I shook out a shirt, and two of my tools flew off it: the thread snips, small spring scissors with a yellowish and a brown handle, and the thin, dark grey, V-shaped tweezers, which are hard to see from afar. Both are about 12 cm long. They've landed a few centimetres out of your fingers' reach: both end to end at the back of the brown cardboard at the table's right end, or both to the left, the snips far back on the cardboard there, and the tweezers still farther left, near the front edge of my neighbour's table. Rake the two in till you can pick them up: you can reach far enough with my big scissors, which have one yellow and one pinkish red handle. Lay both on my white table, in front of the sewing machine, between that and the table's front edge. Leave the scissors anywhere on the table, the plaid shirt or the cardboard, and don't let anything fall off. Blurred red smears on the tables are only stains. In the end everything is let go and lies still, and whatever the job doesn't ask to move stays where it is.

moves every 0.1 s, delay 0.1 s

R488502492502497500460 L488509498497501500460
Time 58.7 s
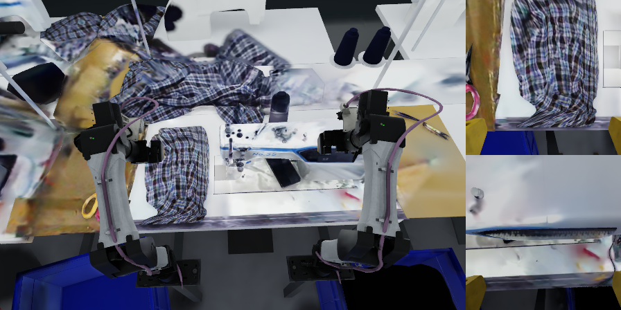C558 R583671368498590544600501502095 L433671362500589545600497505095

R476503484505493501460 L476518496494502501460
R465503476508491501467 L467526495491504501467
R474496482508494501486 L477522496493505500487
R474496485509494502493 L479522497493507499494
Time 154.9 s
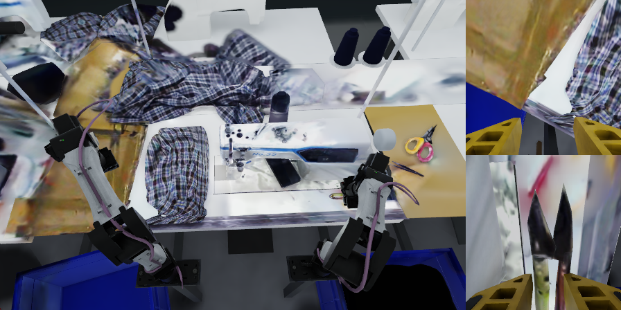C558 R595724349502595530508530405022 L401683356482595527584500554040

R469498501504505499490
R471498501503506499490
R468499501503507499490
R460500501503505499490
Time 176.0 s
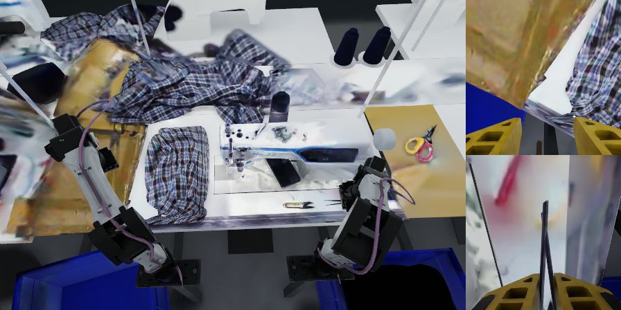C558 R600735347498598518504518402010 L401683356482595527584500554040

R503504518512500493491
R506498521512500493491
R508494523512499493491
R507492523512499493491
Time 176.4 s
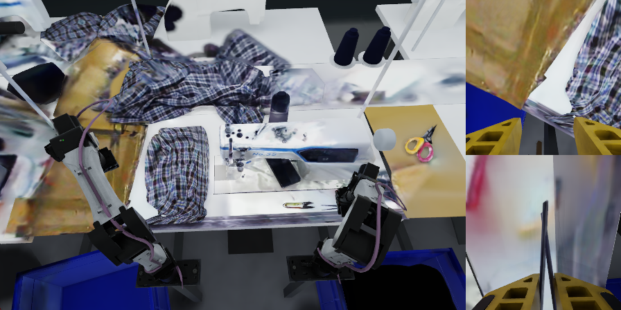C558 R599742346499598518502518402010 L401683356482595527584500554040

R506492521512499494491
R505492519511499494491
R505491520511499494491
R506491520511499495491
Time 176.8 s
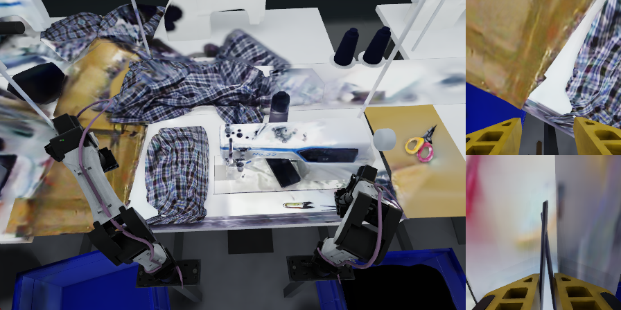C558 R599746346500598519502519402010 L401683356482595527584500554040

R505489520511498495491
R503491518510498496491
R502493515509498496491
R500494513508498497491
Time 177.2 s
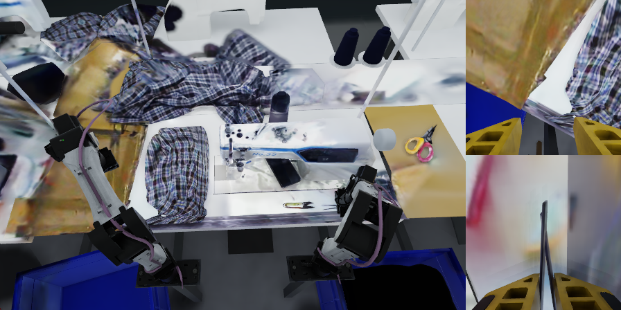C558 R600746348502598522502522402010 L401683356482595527584500554040

R499493512507498498492
R499493511507498498492
R499493511506498498492
R499493510506498498492
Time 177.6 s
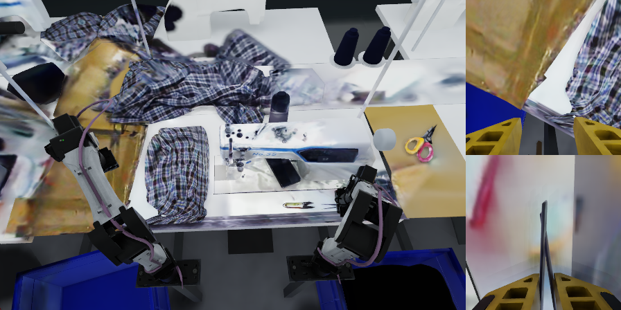C558 R601747349502597523502523403010 L401683356482595527584500554040

R499493510506498498492
R499493510506498498492
R499493510506498498492
R499493510506498498492
R499493510506499498492
R499493510506498498492
R499493510506498498492
R499493510506498498492
R499493510506498498492
R499493510506498498516
R499493510506498498516
R499493509506498498513
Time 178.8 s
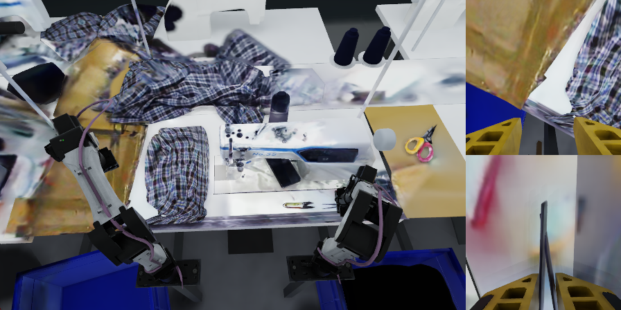C558 R601746350502597525502525403018 L401683356482595527584500554040

R500494504503499497500
R499495503503499497500
R499495503503499497500
R499495503503499497500
R499495503503499497500
R499495503503499497500
R499495503503499497500
R499495503503499497500
R499495503503499497500
R499495503503499497500
R499495503503499497500
R499494503503499497500
R499495503503499497500
R499495503503499497500
R499495503503499497500
R499495503503499497500
R499483501503499497500
R500471500503499497500
R500459499503499497500
R502448501505499496500
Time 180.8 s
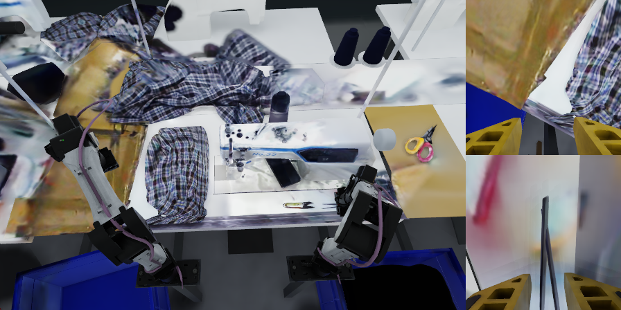C558 R599746348500597522502522403024 L401683356482595527584500554040

R505433501508498495500
R505426493509498495500
R503421481507498496500
R499420473506497497500
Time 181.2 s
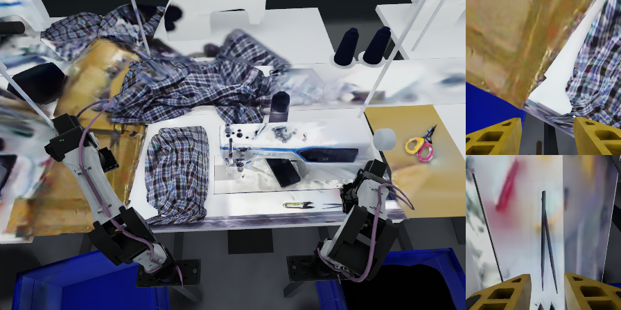C558 R601731345502597523501523403024 L401683356482595527584500554040

R496440480505496498500
R492462489505495498500
R490479497505494499500
R494481502506496497500
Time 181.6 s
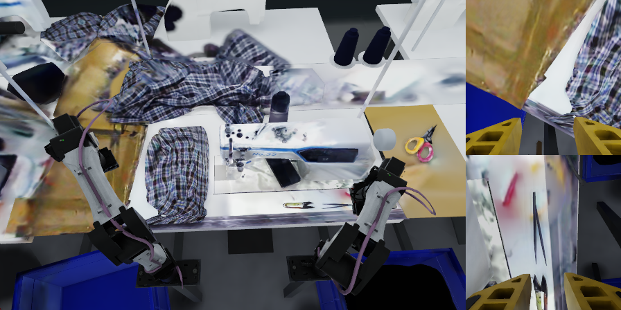C558 R601718338501598521501521402024 L401683356482595527584500554040

R497480506508496496500
R499480508509497495500
R500481508509498495500
R501484507508498496500
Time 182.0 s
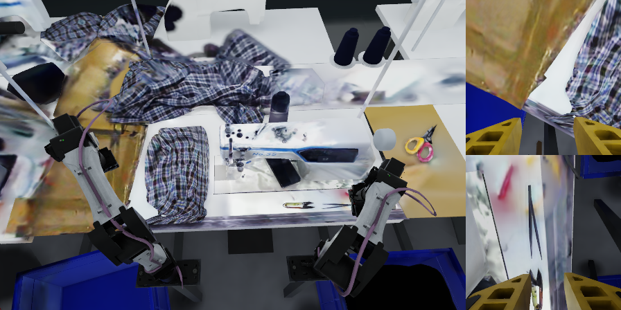C558 R601717338502597522502522403024 L401683356482595527584500554040

R501491505505499498500
R501497503
R501500502
R501500502
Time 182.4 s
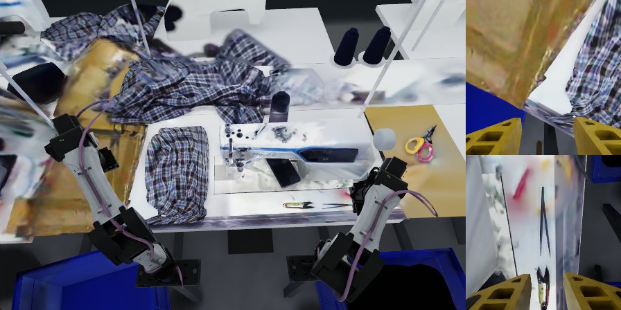C558 R601714339503596528504527404024 L401683356482595527584500554040

R501500502
R502500501
R502500501
hold
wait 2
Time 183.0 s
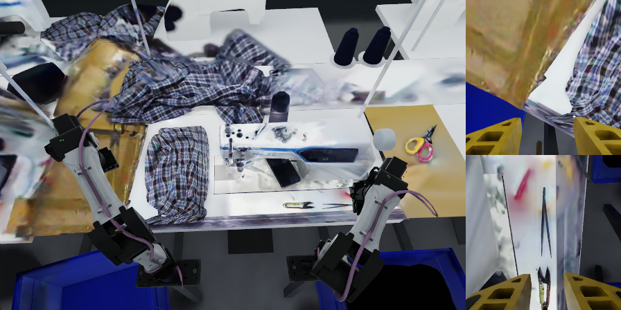C558 R601714339504596528504528404024 L401683356482595527584500554040

hold
hold
hold
hold
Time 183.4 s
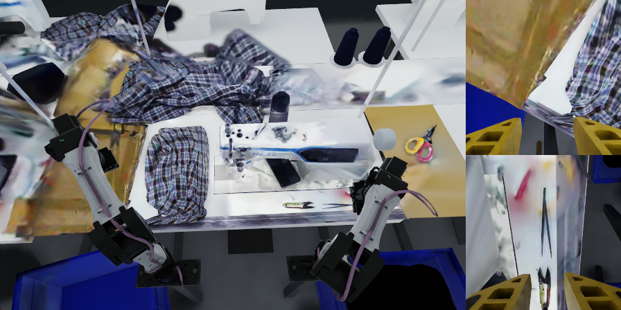C558 R601714339504596528504528404024 L401683356482595527584500554040

hold
hold
hold
hold
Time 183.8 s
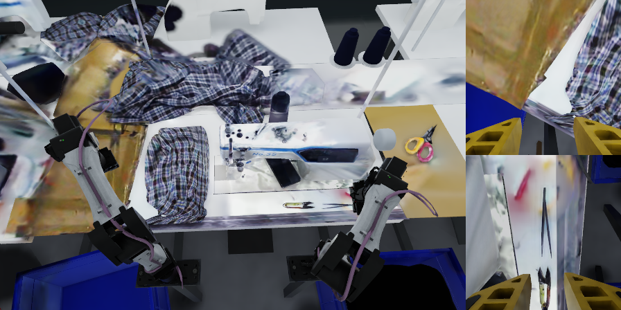C558 R601714339504596528504528404024 L401683356482595527584500554040

hold
hold
hold
hold
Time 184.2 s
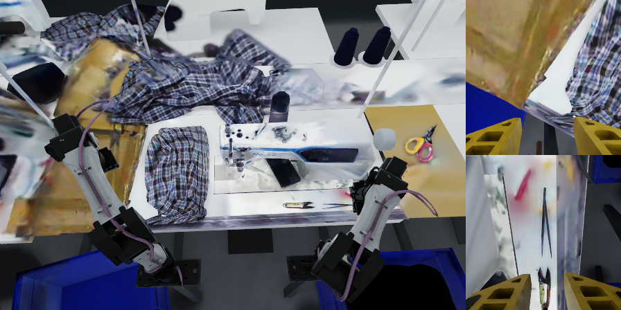C558 R601714339504596528504528404024 L401683356482595527584500554040

done
